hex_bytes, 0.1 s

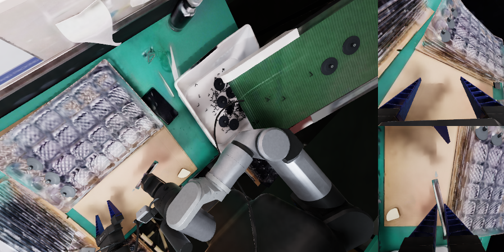R 64 612 -276, -28 96 -6, -72 -17 68, 18. L -102 679 -416, -34 71 62, 48 -43 76, 103. Camera 753, 35 93 -14, 93 -36 0

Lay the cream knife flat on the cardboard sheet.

800800800800800800FFF7E282681682079D644000
